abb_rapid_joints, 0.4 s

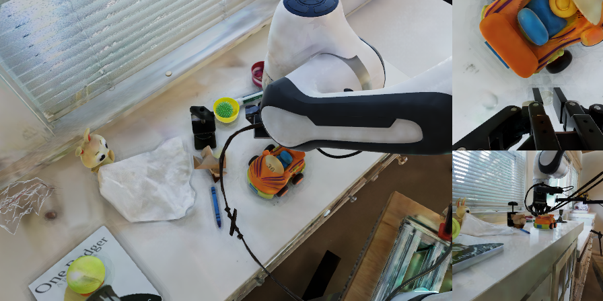R joints -6 -7 -14 -141 -1 136 38, 445 -161 23, 1 -1 -100, 83 56 1, 18. Camera 323 208 666, 25 -38 -89, -84 -55 0
MoveAbsJ [-6.2,-6.7,-13.7,-140.7,-1.4,135.9,38.1], vmax, fine, tool0;
g_MoveTo 18.0;

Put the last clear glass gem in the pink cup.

MoveAbsJ [-9.0,5.5,-17.6,-116.9,2.9,122.8,29.3], vmax, fine, tool0;
g_MoveTo 0.0;
